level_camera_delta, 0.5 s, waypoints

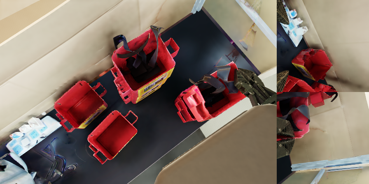R 309 701 191, -55 20 81, 83 19 52, 3. L -309 732 -128, -4 57 82, 100 0 5, 95. Camera 992, 0 98 18, 100 0 0

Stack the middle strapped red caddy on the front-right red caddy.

R502522501500499498497 L500500500500500500500
